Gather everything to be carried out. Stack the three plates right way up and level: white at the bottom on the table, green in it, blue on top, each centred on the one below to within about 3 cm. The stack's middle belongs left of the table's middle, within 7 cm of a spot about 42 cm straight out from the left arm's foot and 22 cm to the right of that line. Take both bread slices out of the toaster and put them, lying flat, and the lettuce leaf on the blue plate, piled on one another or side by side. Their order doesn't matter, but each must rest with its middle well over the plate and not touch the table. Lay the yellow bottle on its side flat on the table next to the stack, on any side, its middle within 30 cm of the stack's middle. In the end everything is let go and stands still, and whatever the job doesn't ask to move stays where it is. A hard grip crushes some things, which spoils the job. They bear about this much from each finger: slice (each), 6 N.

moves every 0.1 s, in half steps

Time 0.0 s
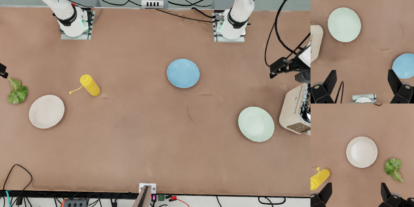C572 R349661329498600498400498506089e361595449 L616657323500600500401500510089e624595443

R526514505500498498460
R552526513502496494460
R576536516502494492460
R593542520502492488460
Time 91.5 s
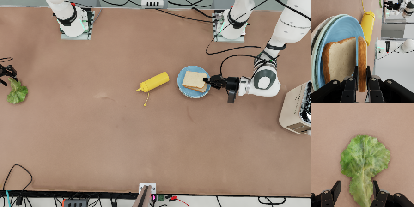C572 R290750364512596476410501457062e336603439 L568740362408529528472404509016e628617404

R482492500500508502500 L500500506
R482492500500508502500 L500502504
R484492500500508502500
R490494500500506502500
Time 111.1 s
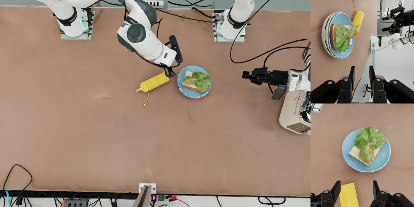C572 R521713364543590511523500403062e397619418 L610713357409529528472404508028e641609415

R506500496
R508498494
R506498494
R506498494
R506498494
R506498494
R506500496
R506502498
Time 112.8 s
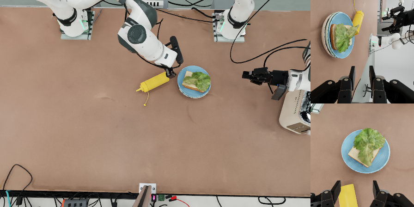C572 R522713363543589511523501403062e397620417 L610712357409529528472404508028e641609415

hold
hold
hold
hold
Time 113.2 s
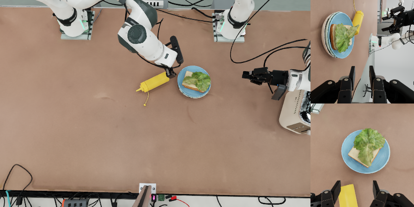C572 R523713363543589511523501403062e397620417 L610712357409529528472404508028e641609415

hold
hold
hold
hold
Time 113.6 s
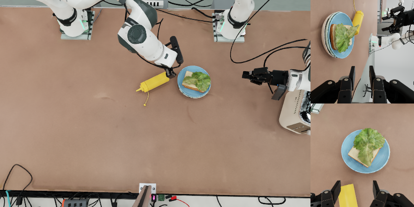C572 R522713363543589511523501403062e397620417 L610712357409529528472404508028e641609415

hold
hold
hold
hold
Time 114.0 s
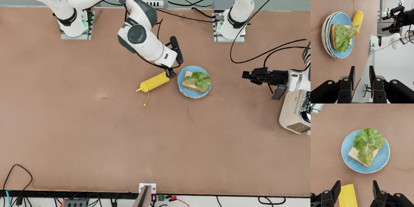C572 R522713363543589511523501403062e397620417 L610712357409529528472404508028e641609415

done
